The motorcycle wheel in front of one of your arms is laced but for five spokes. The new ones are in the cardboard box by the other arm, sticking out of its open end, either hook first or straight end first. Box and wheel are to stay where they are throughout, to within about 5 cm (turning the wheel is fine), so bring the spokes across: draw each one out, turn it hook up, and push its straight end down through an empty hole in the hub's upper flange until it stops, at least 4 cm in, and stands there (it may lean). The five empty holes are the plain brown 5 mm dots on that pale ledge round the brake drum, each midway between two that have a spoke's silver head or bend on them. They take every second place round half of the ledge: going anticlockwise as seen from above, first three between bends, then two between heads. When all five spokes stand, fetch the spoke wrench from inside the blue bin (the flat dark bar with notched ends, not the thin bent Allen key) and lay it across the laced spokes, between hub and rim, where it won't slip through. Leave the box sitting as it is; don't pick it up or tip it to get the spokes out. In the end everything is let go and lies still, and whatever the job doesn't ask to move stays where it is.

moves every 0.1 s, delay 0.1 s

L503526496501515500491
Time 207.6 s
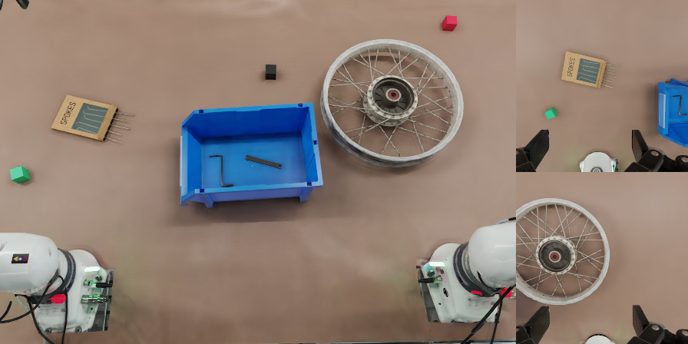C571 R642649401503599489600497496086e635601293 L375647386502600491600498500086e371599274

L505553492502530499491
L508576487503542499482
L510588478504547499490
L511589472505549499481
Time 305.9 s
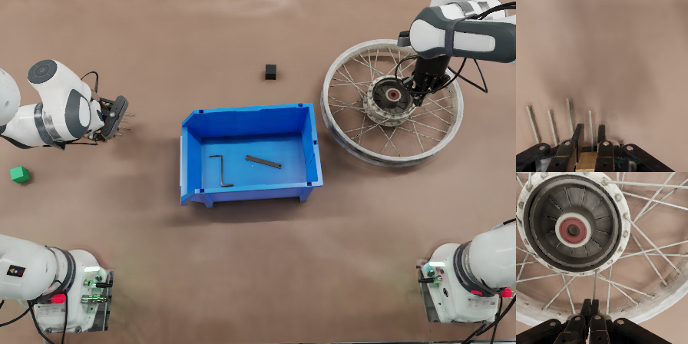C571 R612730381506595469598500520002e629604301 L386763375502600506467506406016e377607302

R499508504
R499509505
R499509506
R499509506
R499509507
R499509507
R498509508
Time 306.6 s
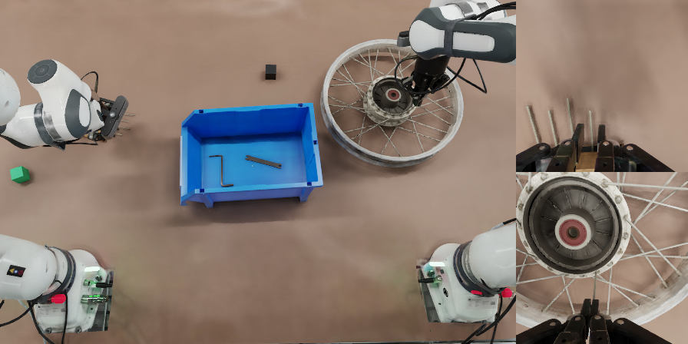C571 R612731381506595469598500520002e629604301 L386763375502600506467506406016e377607302

R498509509
R498509509
R498509510
R498509510
R498509510
R498509510
R498509510
R500500500500500500498
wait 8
R501500501
hold
R502500501
R502500502
R502500502
R503499503
R503499503
R504499503
R504499504
R504499504
R504500504
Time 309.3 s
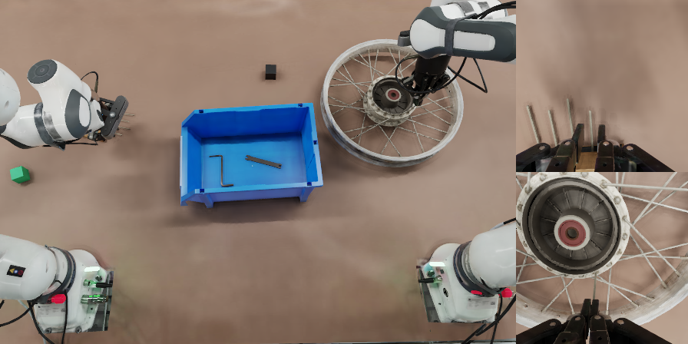C571 R613731381506595469598501520002e629604302 L386763375502600506467506406016e377607302

R504500504
R504500505
R505500505
R505501505
R505501505
R505501505
R505501505
R505501505
R505501505
R504501505
R500500500
R500500500500500500498
R498500499
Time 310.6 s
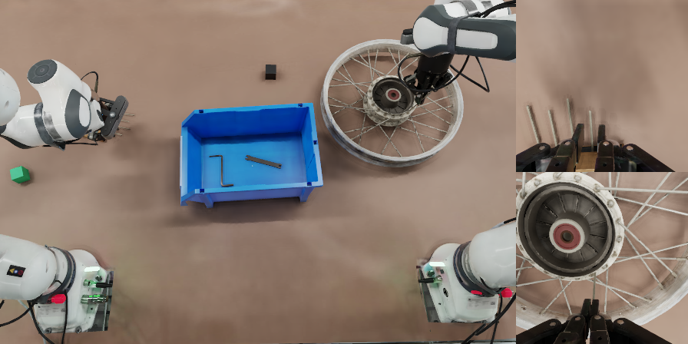C571 R614731382505595469598501519002e629604302 L386763375502600506467506406016e377607302

R498500498
R497500498
R497500497
R497500497
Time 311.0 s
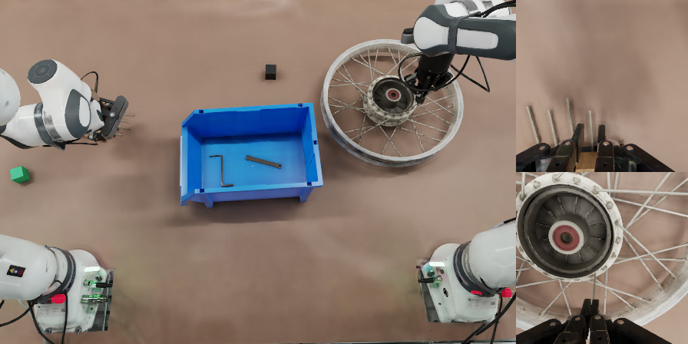C571 R614731383505595470598501519002e629604302 L386763375502600506467506406016e377607302

R497500497
R497500497
R497500497
R497500497
R497500497
R497500497
R498500497
R499500497
R500500497
R500500497
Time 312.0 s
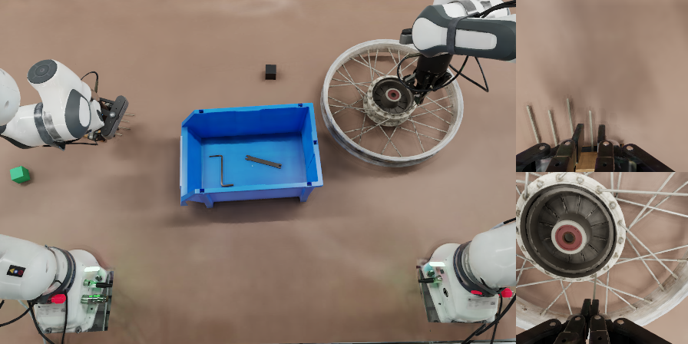C571 R613731383505595470598501519002e629604302 L386763375502600506467506406016e377607302

R500500497
R500500497
R500500498
R500495497
R500490497
R498488497496501499498
R496485498493501498498
